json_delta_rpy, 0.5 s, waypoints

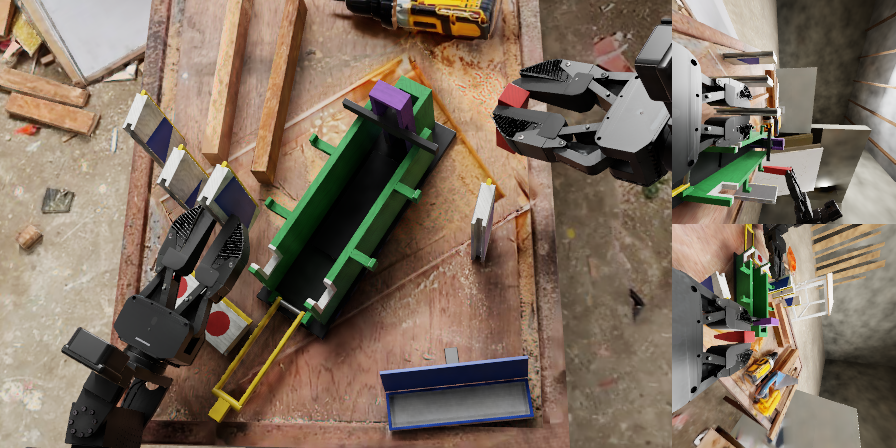R 469 -218 163, 70 57 -42, 63 -77 0, 22. L 483 115 88, 73 -69 0, -69 -73 0, 15. Camera 141 -52 849, 36 5 -93, -29 -94 -17

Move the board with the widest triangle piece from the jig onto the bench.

{"right": {"position": {"x": -0.1, "y": 0.1, "z": -0.1}, "rotation": {"roll": 0.0, "pitch": 0.1, "yaw": 0.0}, "grip": 0.07}, "left": {"position": {"x": 3.7, "y": -2.6, "z": -17.0}, "rotation": {"roll": -0.2, "pitch": -0.4, "yaw": 0.0}, "grip": 0.00}}
